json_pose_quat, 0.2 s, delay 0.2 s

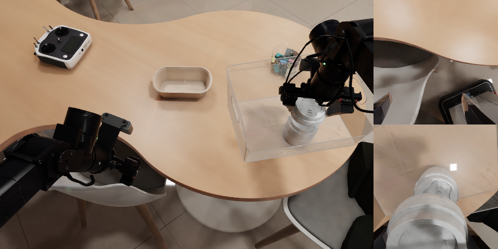R 415 -268 141, 11 -1 -99, -17 -99 -1, 81. L 305 199 101, 40 -19 -90, -43 -90 0, 87. Camera 2 2 699, 56 4 -83, 1 -100 -5
{"right": {"position": [0.415, -0.268, 0.141], "rotation": [0.001, 0.995, -0.086, 0.056], "gripper": 0.081}, "left": {"position": [0.305, 0.199, 0.101], "rotation": [0.051, 0.950, -0.215, 0.221], "gripper": 0.087}}

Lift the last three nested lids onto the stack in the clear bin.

{"right": {"position": [0.422, -0.276, 0.129], "rotation": [0.001, 0.995, -0.086, 0.049], "gripper": 0.066}, "left": {"gripper": 0.088}}
